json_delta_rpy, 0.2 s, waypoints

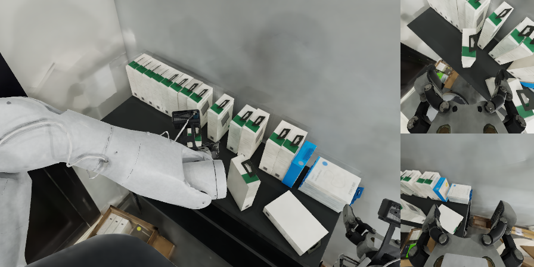R 557 -238 248, 95 14 -29, 15 -99 -1, 120. L 518 221 189, 61 50 -61, 66 -75 4, 119. Camera 163 -51 812, 51 36 -78, 58 -82 0

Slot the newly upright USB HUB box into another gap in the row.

{"left": {"position": {"x": -1.1, "y": 0.6, "z": -1.4}, "rotation": {"roll": 3.6, "pitch": -0.7, "yaw": -1.6}, "grip": 1.00}}
